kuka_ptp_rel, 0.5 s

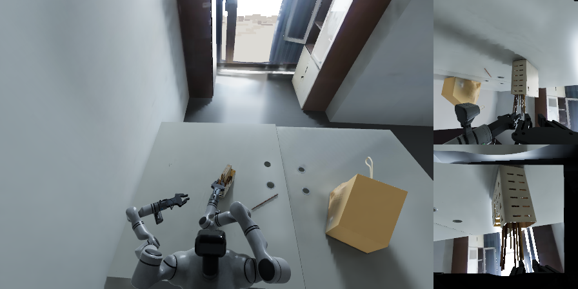R joints 92 118 -167 -70 -162 -96 132, 501 -27 253, 93 -20 -32, 23 97 6, 19. L joints -23 -112 35 58 107 104 -267, 393 183 227, 46 -84 -28, 87 50 -7, 19. Camera -64 -30 1349, 63 2 -78, 3 -100 0

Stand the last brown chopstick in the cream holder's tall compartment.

R: PTP_REL {A1 -6.81, A2 -0.22, A3 10.16, A4 3.01, A5 -0.52, A6 1.55, A7 15.92}
R: GRIP(20.3)
L: GRIP(19.7)
